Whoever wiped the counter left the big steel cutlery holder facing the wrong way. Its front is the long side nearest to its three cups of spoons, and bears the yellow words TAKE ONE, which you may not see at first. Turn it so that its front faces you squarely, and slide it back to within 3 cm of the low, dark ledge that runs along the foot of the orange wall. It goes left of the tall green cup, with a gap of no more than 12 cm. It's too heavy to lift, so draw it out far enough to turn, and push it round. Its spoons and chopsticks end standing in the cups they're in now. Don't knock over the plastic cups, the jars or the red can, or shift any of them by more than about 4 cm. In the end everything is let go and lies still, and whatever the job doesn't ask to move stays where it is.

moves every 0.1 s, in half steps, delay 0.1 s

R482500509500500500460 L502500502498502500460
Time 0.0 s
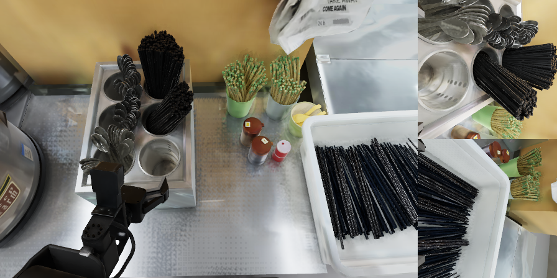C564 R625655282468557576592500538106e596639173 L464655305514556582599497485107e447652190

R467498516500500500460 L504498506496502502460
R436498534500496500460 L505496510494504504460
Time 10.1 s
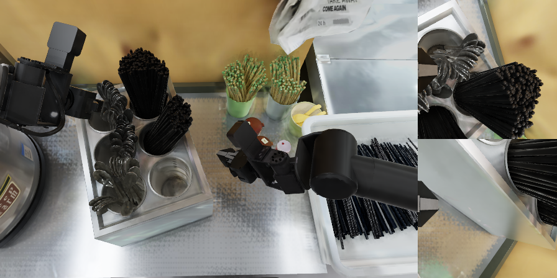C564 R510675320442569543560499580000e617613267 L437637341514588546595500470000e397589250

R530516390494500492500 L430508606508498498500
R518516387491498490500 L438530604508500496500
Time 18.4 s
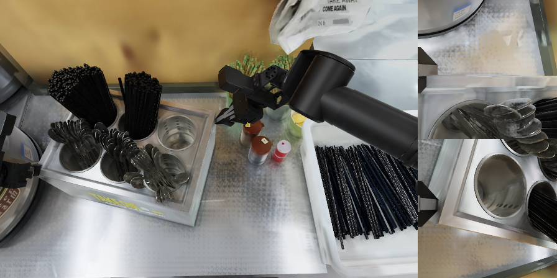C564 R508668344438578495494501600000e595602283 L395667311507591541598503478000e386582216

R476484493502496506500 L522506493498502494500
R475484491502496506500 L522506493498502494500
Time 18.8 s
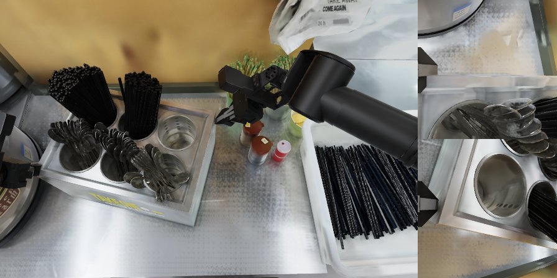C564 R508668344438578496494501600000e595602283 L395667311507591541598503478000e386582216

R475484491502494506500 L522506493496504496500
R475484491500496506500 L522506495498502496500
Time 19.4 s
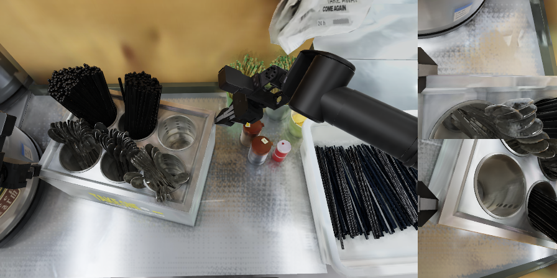C564 R507668344438578496494501600000e595602283 L395667311506591541598503478000e386582216

R504506492 L511504509498506494500
R518498461500502502500 L497504520498506496500
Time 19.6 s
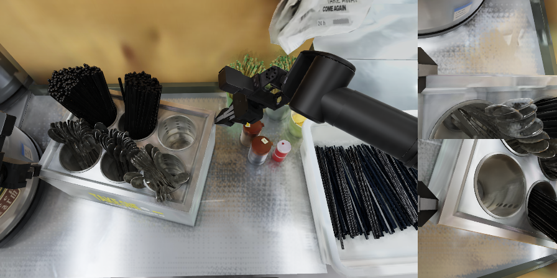C564 R507668344437578497494500600000e596602283 L395668311508591540597502477000e386582217

R532492430498506500500 L484500527
R518480401500514502500 L470498502504500498500
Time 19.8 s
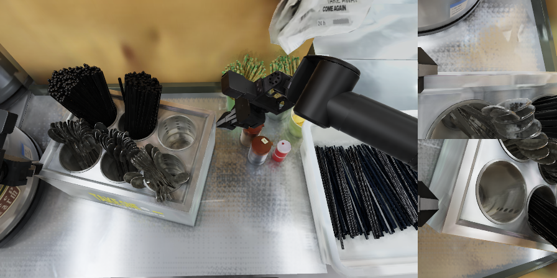C564 R509667340437577498496500600000e601602281 L395668313510592539597500475000e386583218

R495474382500520502500 L464500472508496498500
R476470369498522502500e548540455 L461508446512492497500
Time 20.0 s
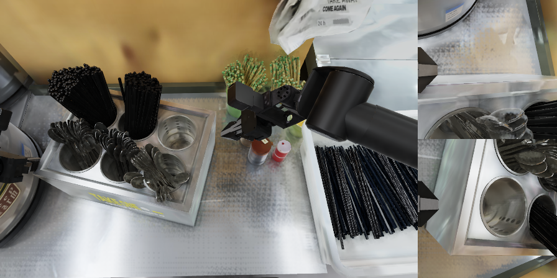C564 R511665330437577503504499600000e609602277 L392668313511590542597500475000e386583217

R471470373500524502500e526558456 L469512442514492497500
R463472372498526506500 L475514441514490497500
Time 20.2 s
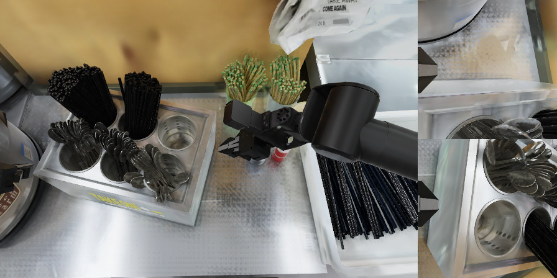C564 R509662318437577509513499599000e613606273 L388668309510588547598500478000e386580211

R461472376500528506500 L485512445514490495500
R453474378500532504500 L505514448514490495500
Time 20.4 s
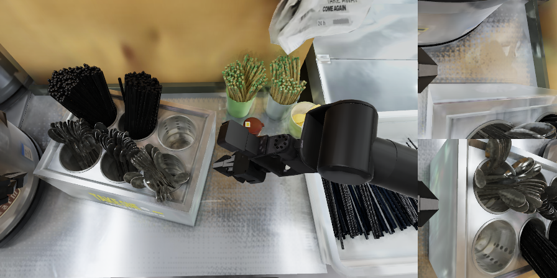C564 R506660306438577517524499597000e613613270 L386668304510585553598500481000e387576204

R447476377498534504500 L523514449516488497500
R439486375498538504500e426600460 L544514457514490497500
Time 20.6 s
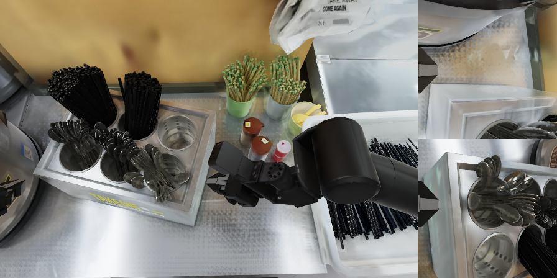C564 R502657296440576524535498594000e610620267 L386669300508581558599501485000e388574199

R430496370498544504500e411604449 L554516463510494497500
R417526381498548504500e398608434 L563512476508496498500
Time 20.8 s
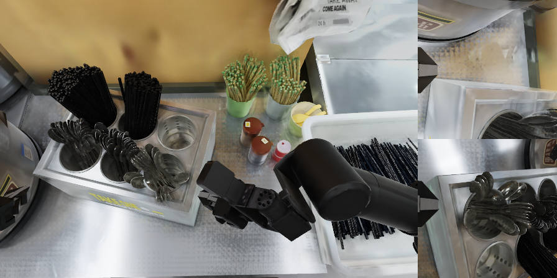C564 R497656288442575532546498589000e603628264 L391670296506578563599501489000e388573196

R408556391496548504500e391606416 L563512482508496498500e500492500
R422576430492528504500 L556508497506498498500e499496510
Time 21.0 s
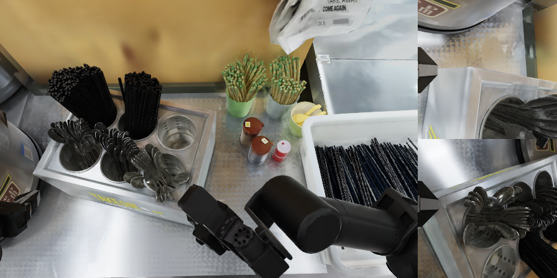C564 R489659280448573544562497578000e594637259 L396671295505575566600501491000e389572195

R447580483494514502500 L548512501
R477556517498508500500 L535504512
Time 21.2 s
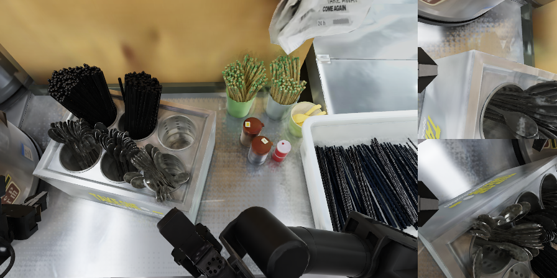C564 R481666275451573547569499573000e587644252 L401672294505574567600501492000e389572196

R491534519 L523500515
R499514524 L511500517
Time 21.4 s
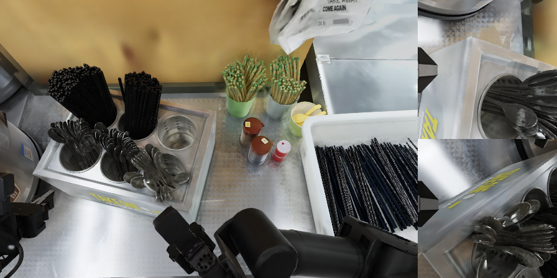C564 R479671276452574547570500572000e586645251 L404673295505575566600500492000e388573197

R505506526 L509498524
R507500524 L505498522
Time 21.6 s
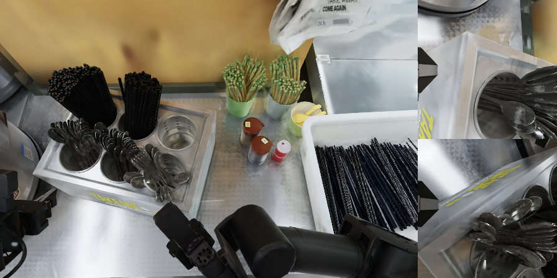C564 R479672279452574547570500571000e586644252 L405673297506575566600500491000e388574198

R507500520 L505496520
R507500516 L505494516
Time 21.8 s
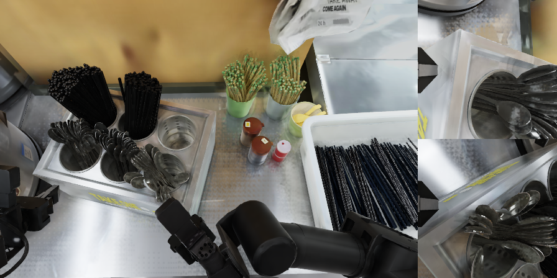C564 R480672281452574547570500571000e586644253 L406673299506575566600500491000e388575199

R507500516 L505494514
R509500520 L505494514
